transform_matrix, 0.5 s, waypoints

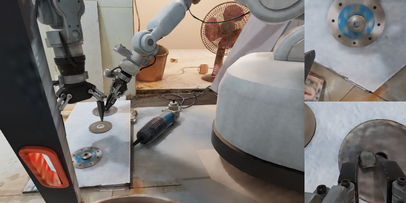R 470 133 91, 34 43 -83, 84 -54 7, 19. L 332 368 137, -6 -3 -100, -29 -96 4, 101. Camera -50 672 379, 47 -81 -34, -87 -50 0
right matrix: 0.419 0.841 0.343 0.470 0.725 -0.537 0.432 0.133 0.547 0.067 -0.834 0.091; gripper: 0.019
left matrix: 0.955 -0.290 -0.063 0.332 -0.292 -0.956 -0.027 0.368 -0.052 0.044 -0.998 0.137; gripper: 0.101

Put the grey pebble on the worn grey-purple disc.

right matrix: 0.420 0.840 0.345 0.472 0.726 -0.539 0.428 0.131 0.545 0.070 -0.835 0.081; gripper: 0.012
